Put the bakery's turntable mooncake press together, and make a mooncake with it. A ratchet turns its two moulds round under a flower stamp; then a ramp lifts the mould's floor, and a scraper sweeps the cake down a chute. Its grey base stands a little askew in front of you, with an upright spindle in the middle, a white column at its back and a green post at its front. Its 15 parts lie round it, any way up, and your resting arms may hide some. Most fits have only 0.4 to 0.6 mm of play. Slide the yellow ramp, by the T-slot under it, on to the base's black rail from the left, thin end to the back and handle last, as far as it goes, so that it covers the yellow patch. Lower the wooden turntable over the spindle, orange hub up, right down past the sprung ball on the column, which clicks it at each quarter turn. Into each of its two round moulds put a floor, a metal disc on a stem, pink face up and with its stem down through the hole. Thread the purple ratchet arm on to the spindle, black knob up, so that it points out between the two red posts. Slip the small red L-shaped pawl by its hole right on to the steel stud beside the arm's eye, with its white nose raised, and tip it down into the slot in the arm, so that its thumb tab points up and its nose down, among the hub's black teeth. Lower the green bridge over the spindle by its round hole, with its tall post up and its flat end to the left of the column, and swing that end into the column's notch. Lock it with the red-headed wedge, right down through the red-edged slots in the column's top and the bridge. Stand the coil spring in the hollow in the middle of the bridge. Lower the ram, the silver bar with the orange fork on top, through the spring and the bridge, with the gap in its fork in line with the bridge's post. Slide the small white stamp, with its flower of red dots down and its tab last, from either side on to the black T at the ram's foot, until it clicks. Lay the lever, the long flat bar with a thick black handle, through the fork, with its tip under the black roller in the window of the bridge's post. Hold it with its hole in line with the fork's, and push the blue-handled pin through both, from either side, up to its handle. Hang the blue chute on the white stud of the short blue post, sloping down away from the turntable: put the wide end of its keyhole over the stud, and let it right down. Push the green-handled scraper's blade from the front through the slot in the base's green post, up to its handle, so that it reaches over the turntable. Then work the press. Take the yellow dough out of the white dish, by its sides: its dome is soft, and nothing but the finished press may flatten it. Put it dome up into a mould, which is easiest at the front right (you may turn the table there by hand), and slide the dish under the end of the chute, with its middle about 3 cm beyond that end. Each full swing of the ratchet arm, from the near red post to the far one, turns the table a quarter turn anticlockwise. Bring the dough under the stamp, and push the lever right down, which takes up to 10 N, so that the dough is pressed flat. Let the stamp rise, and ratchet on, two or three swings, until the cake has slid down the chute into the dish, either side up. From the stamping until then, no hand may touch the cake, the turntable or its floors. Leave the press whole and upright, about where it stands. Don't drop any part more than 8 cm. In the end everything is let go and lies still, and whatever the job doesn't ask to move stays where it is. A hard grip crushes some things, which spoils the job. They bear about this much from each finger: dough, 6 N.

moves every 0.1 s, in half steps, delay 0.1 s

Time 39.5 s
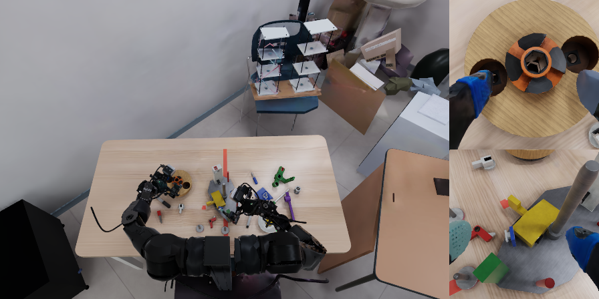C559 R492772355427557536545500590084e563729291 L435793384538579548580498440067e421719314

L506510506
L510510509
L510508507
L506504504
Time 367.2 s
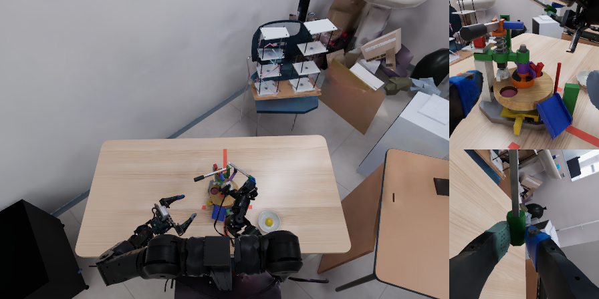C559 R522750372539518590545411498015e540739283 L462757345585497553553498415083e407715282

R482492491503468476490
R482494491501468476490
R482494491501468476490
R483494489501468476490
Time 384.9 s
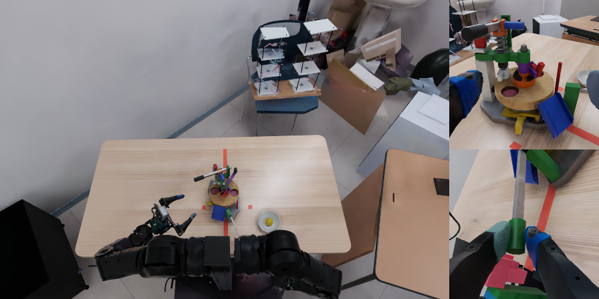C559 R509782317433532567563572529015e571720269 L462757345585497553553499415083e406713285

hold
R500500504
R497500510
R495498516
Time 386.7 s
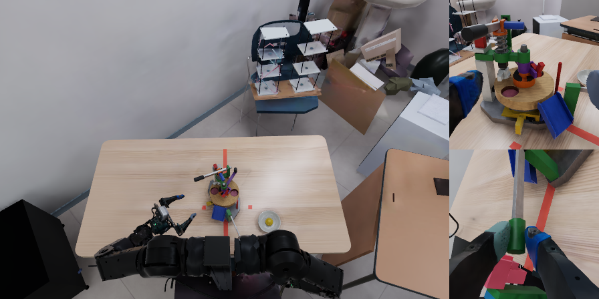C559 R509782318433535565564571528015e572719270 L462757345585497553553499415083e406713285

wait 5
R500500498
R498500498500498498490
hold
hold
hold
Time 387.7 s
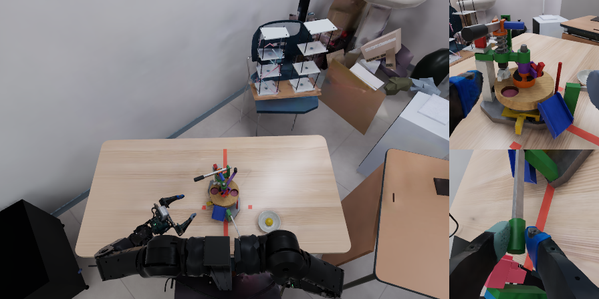C559 R509782318433536565565571528015e572719270 L462757345585497553553499415083e406713285

hold
hold
R500502498
hold
hold
hold
hold
R500500500
R500498502498500498490
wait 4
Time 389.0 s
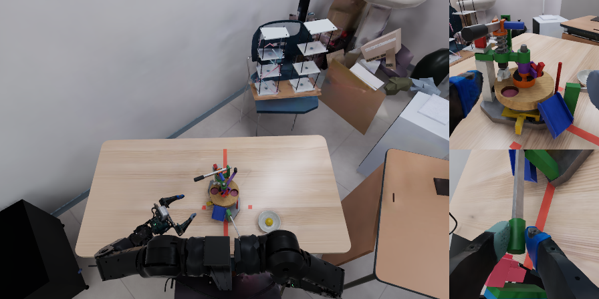C559 R509782318433537564565570528015e572719270 L462757345585497553553499415083e406713285

R500500506
R495500512
R493498516
R495496518
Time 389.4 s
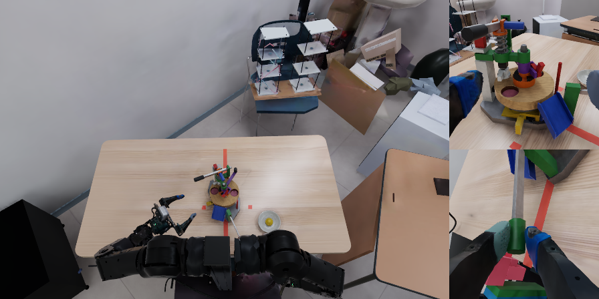C559 R509783318433538563566570527015e572719270 L462757345585497553553499415083e406713285

R495494522
R492492528506502502490
R500500500500500500490
R500500500
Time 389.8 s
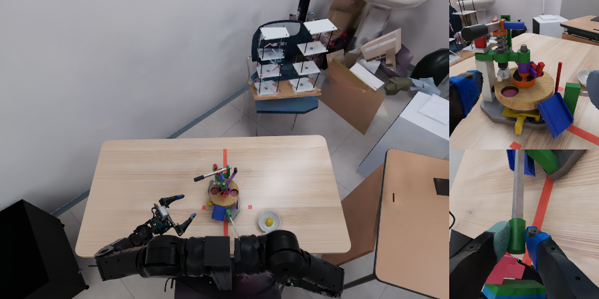C559 R509783318432540561566570527015e572719270 L462757345585497553553499415083e406713285

hold
R500498506
R504492504504502502490
R506486500506502504490
R506490500
R502496498
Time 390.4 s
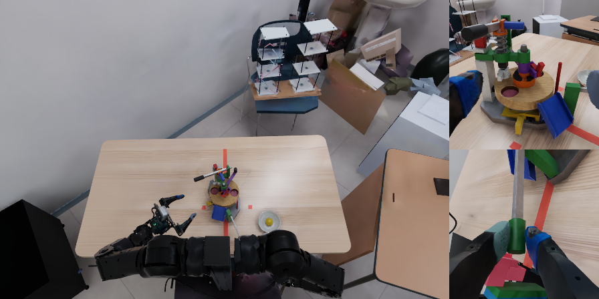C559 R509782318432538563565571527015e572719270 L462757345585497553553499415083e406713285

hold
hold
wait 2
R500502504500496498490
R500504506
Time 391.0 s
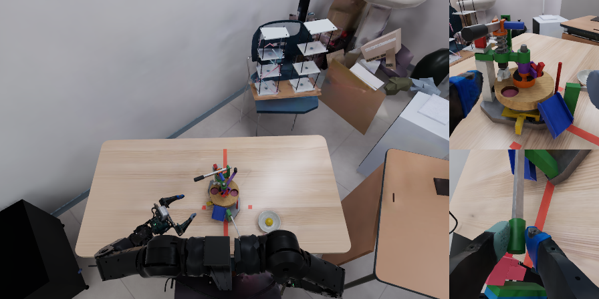C559 R509782318432538563565571528015e573718270 L462757345585497553553499415083e406713285

R500502506
R500500506
R500500504
R500502504
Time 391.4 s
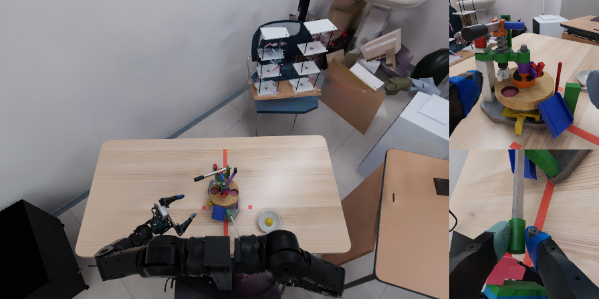C559 R509782318432538562565571528015e573718270 L462757345585497553553499415083e406713285

hold
hold
hold
hold
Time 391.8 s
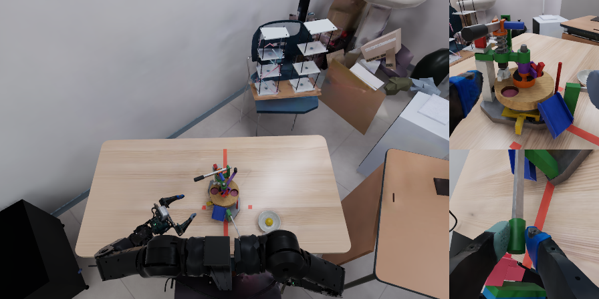C559 R509782318431538562565570529015e573718271 L462757345585497553553499415083e406713285

R498498506
R495496512
R497494516
R497494514500502500490
R497496514
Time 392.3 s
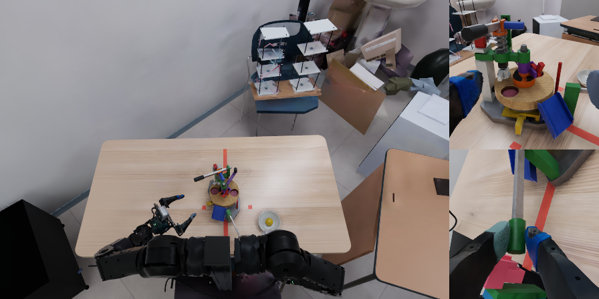C559 R509782320431539561565570529015e573719271 L462757345585497553553499415083e406713285

R495496516
R495496516
R495496518
R493496518
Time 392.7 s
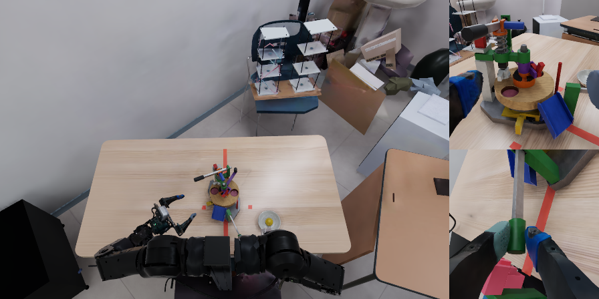C559 R508782321431539561565570529015e573719272 L462757345585497553553499415083e406713285

R495496518
R495496518
R495496518
R495496516
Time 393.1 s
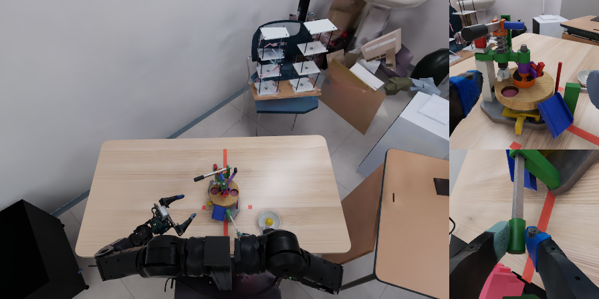C559 R507782324431539561565570529015e572720273 L462757345585497553553499415083e406713285

R495498518
R495498520
R495498518
R495498516
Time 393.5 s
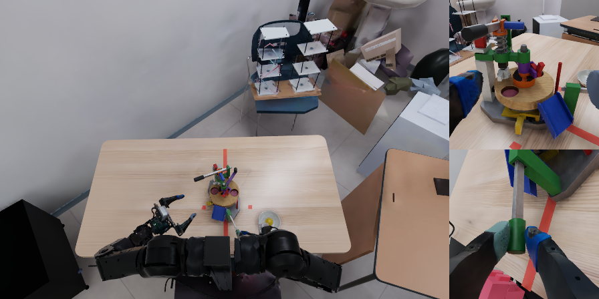C559 R506782326431539561565570529015e571721273 L462757345585497553553499415083e406713285

R495498518
R495496518
R495496518
R495498518
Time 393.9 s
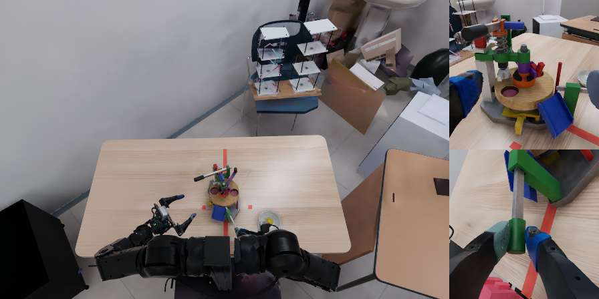C559 R505782328431539561565570529015e571722274 L462757345585497553553499415083e406713285

R497498516
R495496518
R495496520
R495496518
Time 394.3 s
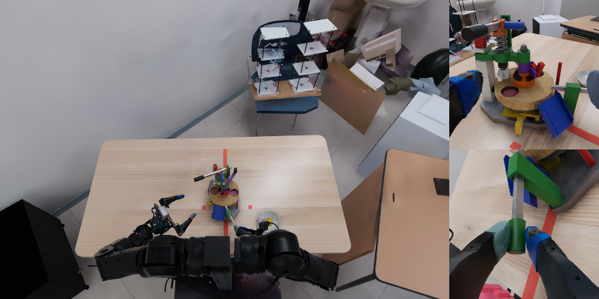C559 R504782331431539561565570529015e570723275 L462757345585497553553499415083e406713285

R495496518
R495498518
R497498516
R495496518
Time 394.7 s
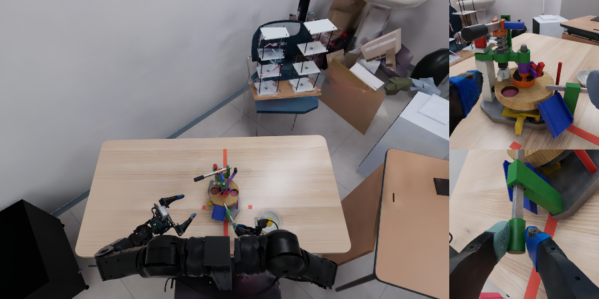C559 R503782333431539561565570529015e569724276 L462757345585497553553499415083e406713285

R495496520
R495496518
R495496518
R495498518
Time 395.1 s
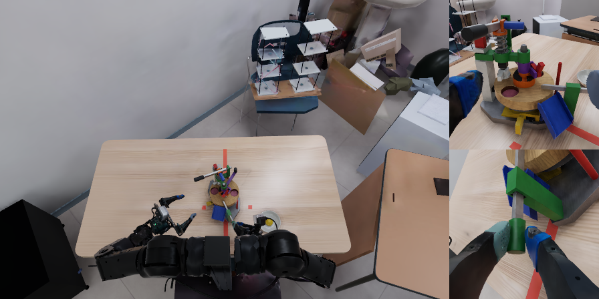C559 R502782335431539561565570529015e569725277 L462757345585497553553499415083e406713285

R497498518
R497498518
R495496518
R497496518
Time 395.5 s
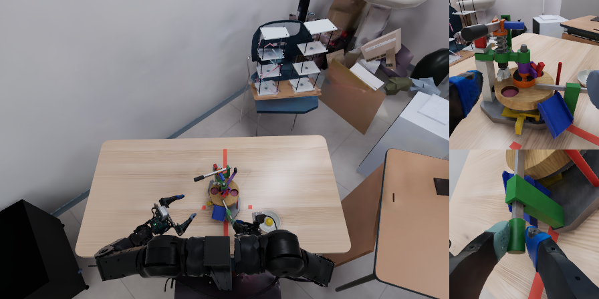C559 R501782338431539561565570529015e568726278 L462757345585497553553499415083e406713285

R495496518
R495498520e490508497
R495496518e490508495
R497498516
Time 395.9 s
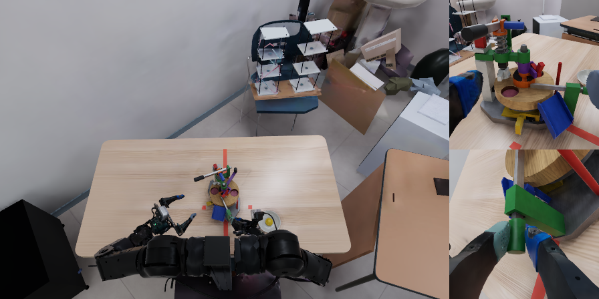C559 R500782340431539561565570529015e567727279 L462757345585497553553499415083e406713285

R499498516
R497498516
R499496512
R500500500500500500490
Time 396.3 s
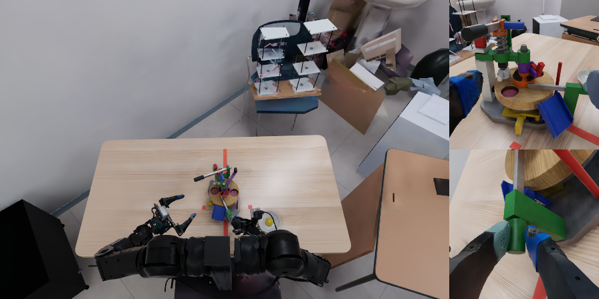C559 R499782341430538561565571529015e566727279 L462757345585497553553499415083e406713285

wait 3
R500500502500500500515
R500500502500500500515
R500500502500500500511
hold
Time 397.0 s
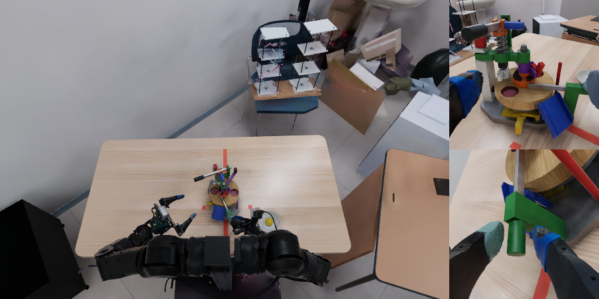C559 R499782342430538561565570530028e566727279 L462757345585497553553499415083e406713285

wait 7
R521490481
R538480462
R558488459501492488500
R566500464499482476500
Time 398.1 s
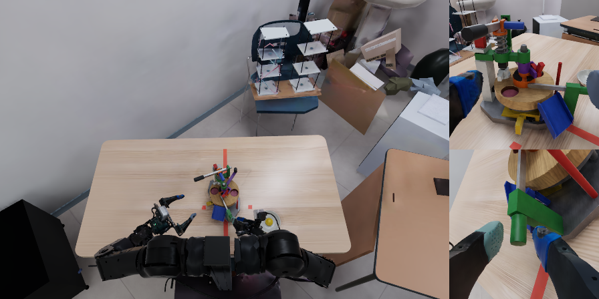C559 R503780339430538561565570530028e569724277 L462757345585497553553499415083e406713285

R565506484504476470500
R558510493504474468500
R554510501506474466506
R552506507508474468506
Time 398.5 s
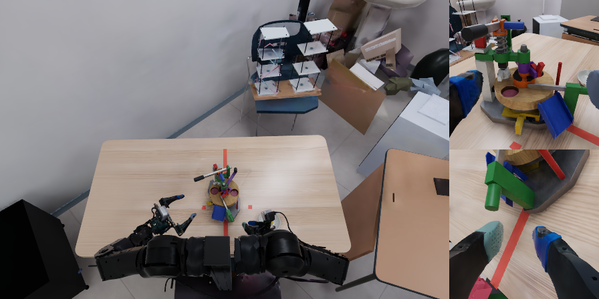C559 R514782334430551550571557541029e577716279 L462757345585497553553499415083e406713285

R552508509506474468505
R554508509506474468500
R554508509508474468510
R556510507506474468509
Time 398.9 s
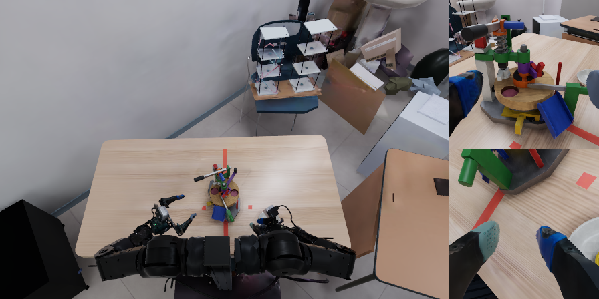C559 R523784335434564540572539557037e580710282 L462757345585497553553499415083e406713285

R556510507506474468505
R554510507506474468500
R554510507506474468500
R552508507506476470500
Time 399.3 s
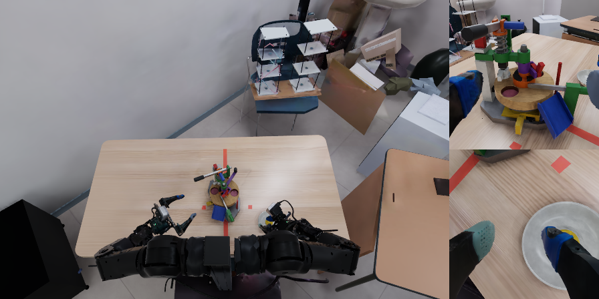C559 R533787336443576531567522571043e582707285 L462757345585497553553499415083e406713285

R534504506503486480500
R530504504503488484500
R530506502503484482500
R532506502503484482500
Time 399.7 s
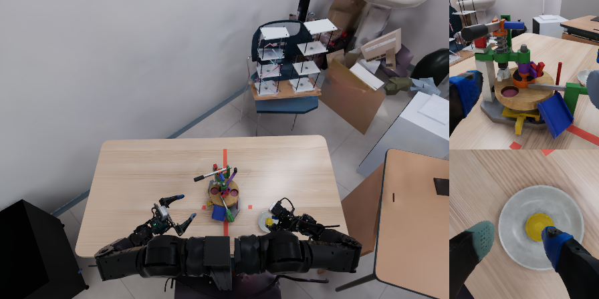C559 R539788336451583526561511579043e582705286 L462757345585497553553499415083e406713285

R522502503503490488500
R516506503501494490500
R512512503501492490500
R508514504502492492500
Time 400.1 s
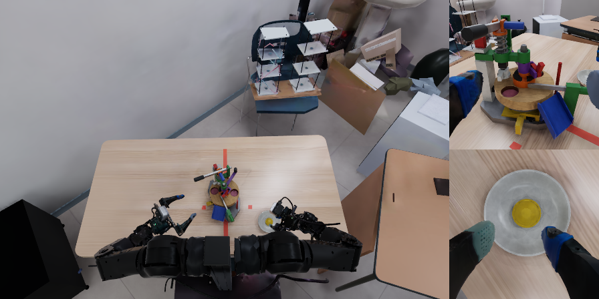C559 R543789337457587524556505583043e583705287 L462757345585497553553499415083e406713285

R502514504502494494500
R502512502500494494500
R504510502500494496500
R502504502
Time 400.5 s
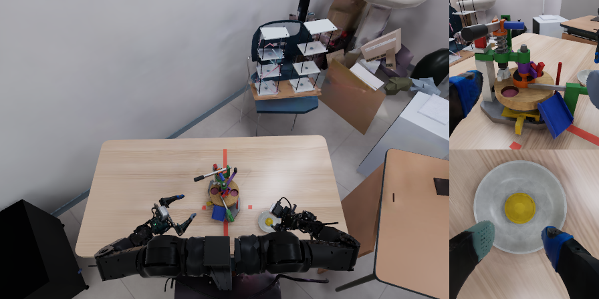C559 R545792338460589523553501585043e582706287 L462757345585497553553499415083e406713285

hold
hold
hold
hold
hold
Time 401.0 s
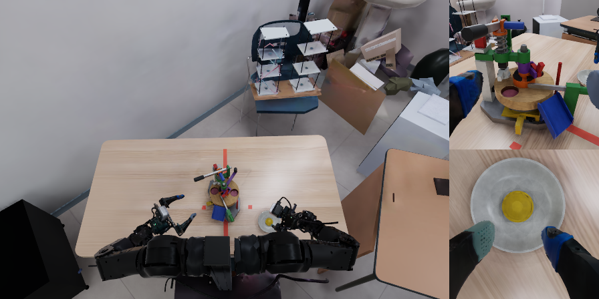C559 R545793338460589523552501585043e582707288 L462757345585497553553499415083e406713285

hold
R492514504
R486524505500496500500
R486520505
R488516507
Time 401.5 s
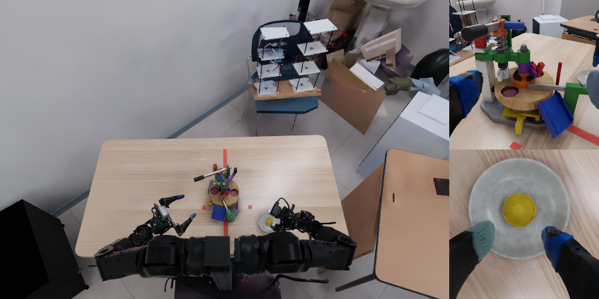C559 R544795338460589522550501586043e580710288 L462757345585497553553499415083e406713285

R492516508
R490516505
R492512506
R494510506
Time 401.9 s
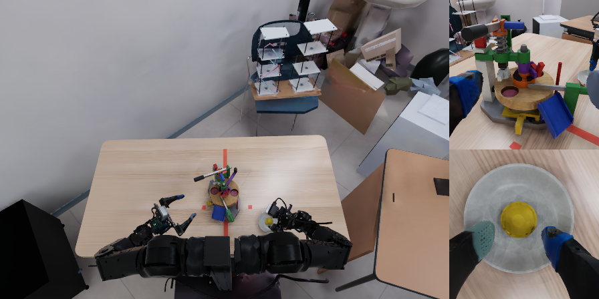C559 R542798339460589522550501587043e578713289 L462757345585497553553499415083e406713285

R494512506
R496510504
R496506502
R498504502
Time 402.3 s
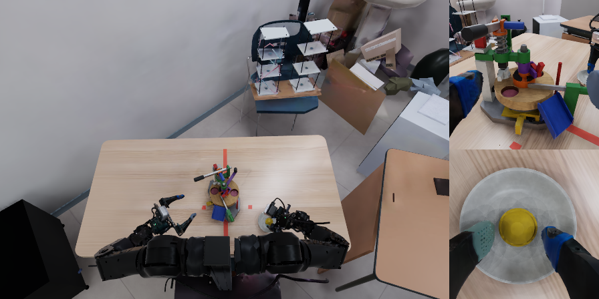C559 R541800340460589522550501587043e577715290 L462757345585497553553499415083e406713285

R500504502500500500495
R500502500500500500495
R500500500500500500495
R500500500500500500495
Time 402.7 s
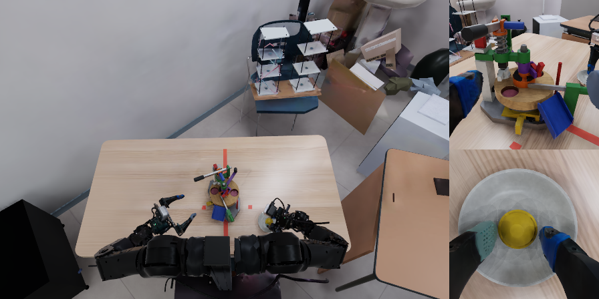C559 R540801340460589522550501587039e577715290 L462757345585497553553499415083e406713285

R502500500500500500495
hold
hold
hold
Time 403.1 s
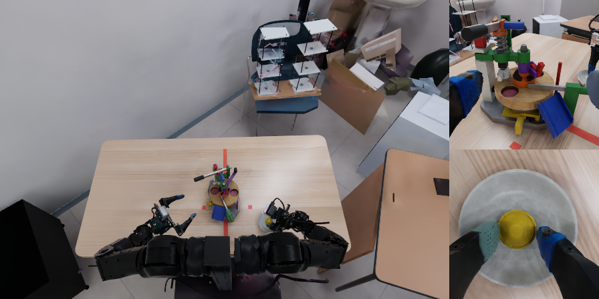C559 R540801340459589522550501587034e577715290 L462757345585497553553499415083e406713285

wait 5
R500500500500502498509
R500500500500502498509
R500500500500500500495
R500500500500500500495
R500500500500502500495
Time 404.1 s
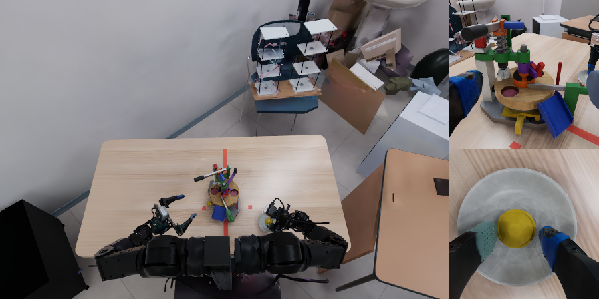C559 R541801340460589522550501587037e577715290 L462757345585497553553499415083e406713285

hold
hold
hold
hold
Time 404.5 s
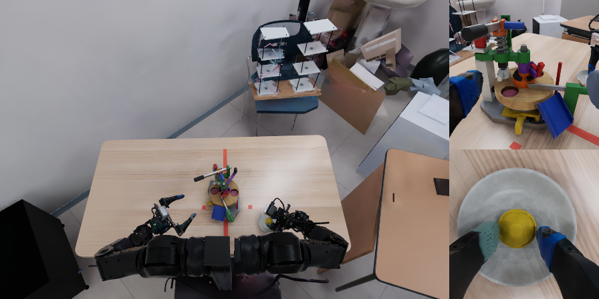C559 R541801340460589523550501586034e577715290 L462757345585497553553499415083e406713285

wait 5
R496468506
R493438514
R484438539
R479456557502502498500
R468460572
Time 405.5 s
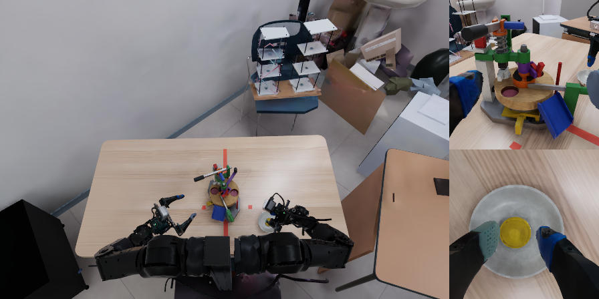C559 R539793343462590521551502586034e579712290 L462757345585497553553499415083e406713285

R469470552506500504500
R469472552506502504500
R465472554
R454462569504502504500
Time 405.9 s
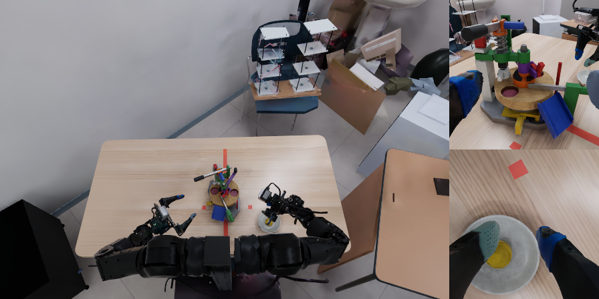C559 R534788352462590522553501585034e577714294 L462757345585497553553499415083e406713285

R467470550504502504500
R465472548506502502500
R457472550502504500500
R442464561504504504500
